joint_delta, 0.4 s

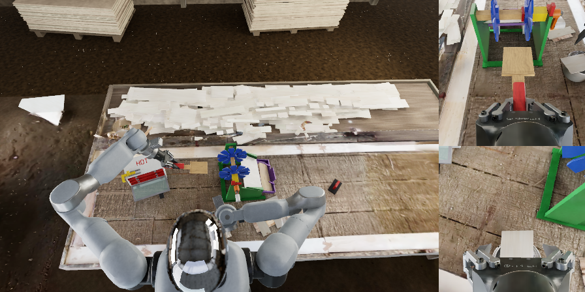R joints -2 50 -70 133 124 -12 81, 305 -58 130, 35 10 -93, 32 -95 1, 94. L joints -19 -38 66 -80 -40 21 66, 530 138 241, 0 -57 -82, -100 -1 1, 22. Camera -109 -34 1412, 54 -3 -84, -4 -100 2

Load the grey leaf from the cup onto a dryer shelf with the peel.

R522495465504495528486501 L500500500500500500500478
